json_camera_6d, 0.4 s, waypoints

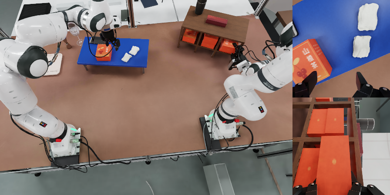R 638 -374 1227, -22 -87 43, -4 -43 -90, 50. L -233 -345 1149, 3 43 90, 86 44 -24, 75. Camera 1136, -2 -43 -90
{"right": {"position": [0.638, -0.374, 1.227], "rotation": [-0.974, 0.216, -0.065, -0.036, -0.434, -0.900], "gripper": 0.050}, "left": {"position": [-0.233, -0.345, 1.149], "rotation": [0.502, -0.786, 0.361, 0.864, 0.442, -0.240], "gripper": 0.075}}

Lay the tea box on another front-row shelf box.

{"right": {"position": [0.640, -0.373, 1.237], "rotation": [-0.976, 0.202, -0.082, -0.014, -0.436, -0.900], "gripper": 0.011}, "left": {"position": [-0.233, -0.345, 1.149], "rotation": [0.502, -0.786, 0.361, 0.864, 0.442, -0.240], "gripper": 0.076}}
